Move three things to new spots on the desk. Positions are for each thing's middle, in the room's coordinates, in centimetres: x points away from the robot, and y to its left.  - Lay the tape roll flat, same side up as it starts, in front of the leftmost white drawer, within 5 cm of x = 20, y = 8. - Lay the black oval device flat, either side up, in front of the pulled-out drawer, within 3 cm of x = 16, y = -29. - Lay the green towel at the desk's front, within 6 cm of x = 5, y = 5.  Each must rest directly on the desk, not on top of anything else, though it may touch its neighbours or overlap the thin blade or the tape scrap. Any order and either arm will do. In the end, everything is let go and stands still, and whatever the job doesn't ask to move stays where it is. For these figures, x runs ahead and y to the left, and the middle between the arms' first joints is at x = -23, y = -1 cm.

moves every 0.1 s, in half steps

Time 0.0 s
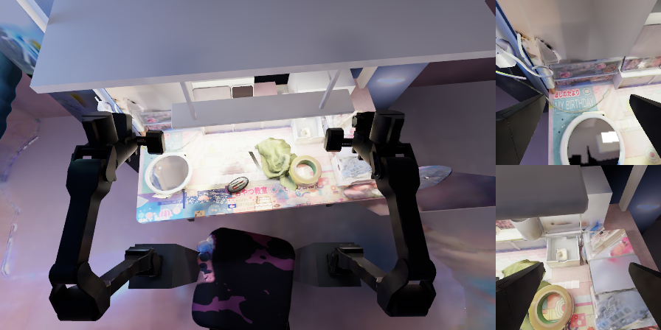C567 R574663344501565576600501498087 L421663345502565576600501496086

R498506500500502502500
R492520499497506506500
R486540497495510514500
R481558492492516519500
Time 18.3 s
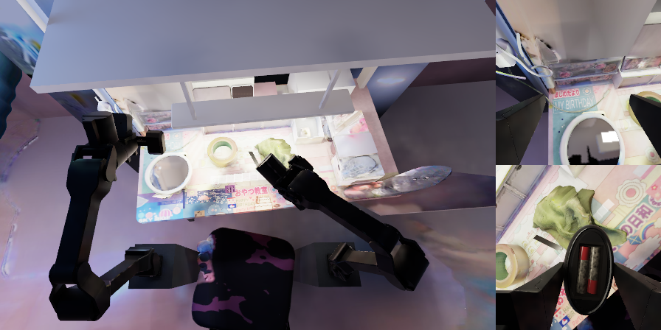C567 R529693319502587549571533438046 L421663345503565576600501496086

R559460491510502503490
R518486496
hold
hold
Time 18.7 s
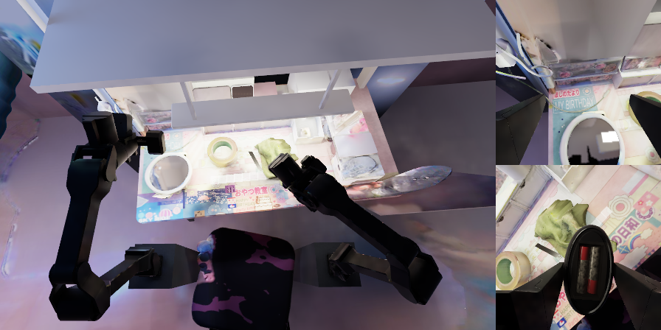C567 R534690318501586551571535439046 L421663345503565576600501496086

hold
hold
R505508510500502498490
R519528538497510494490
R544556570493520487490
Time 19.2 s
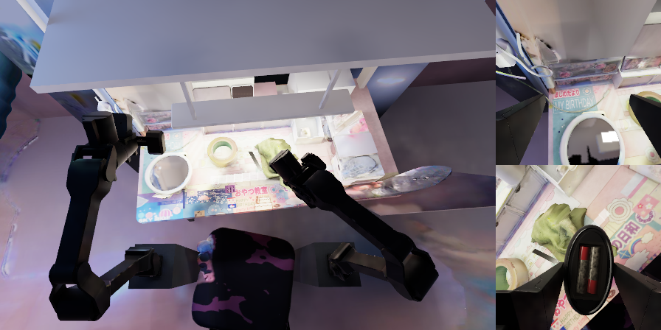C567 R535692321504586551570534437046 L421663345503565576600501496086

R570578592489526483490
R592596596485528483490
R611604588483530484490
R615600568485528487490
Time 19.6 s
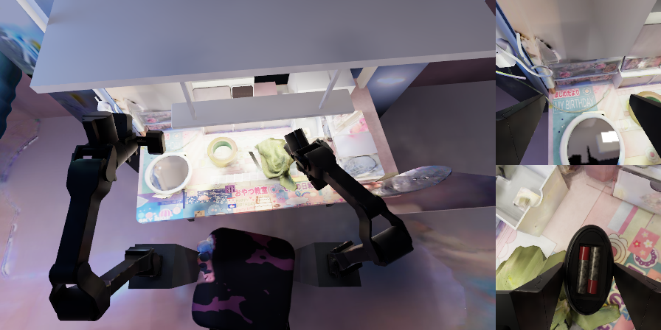C567 R555712341525589538557518420045 L421663345503565576600501496086

R600584545487522491490
R566556524490514495490
R527522508496506498490
R504504502
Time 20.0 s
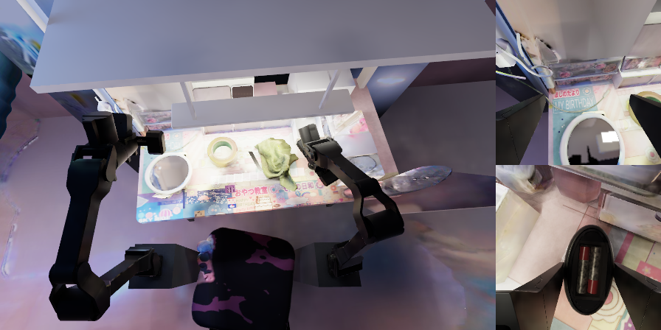C567 R566722345531590531551512415045 L421663345503565576600501496086

hold
hold
hold
R500502504496500500490
R497504508492500499490
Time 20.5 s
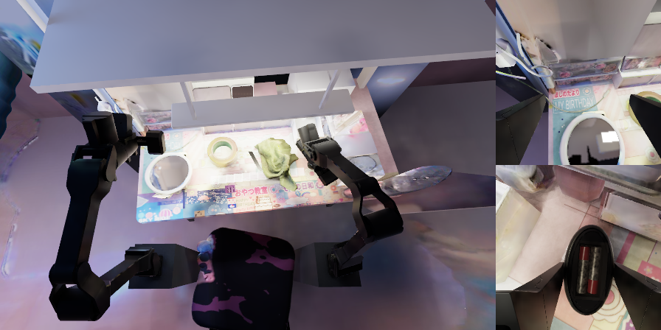C567 R566722346531590530551511415045 L421663345502565576600501496086

R499502512492500499490
R497502510494500499490
R499506508494502499490
R499506508494502499490
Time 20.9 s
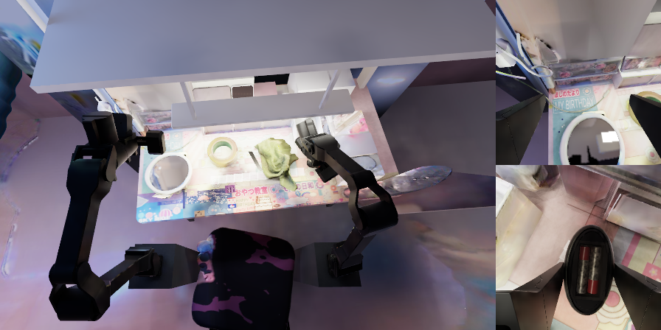C567 R566723347532591525550506414045 L421663345502565576600501496086

R499506508494500499490
R499506506494502499490
R499504508494502499490
R501502506
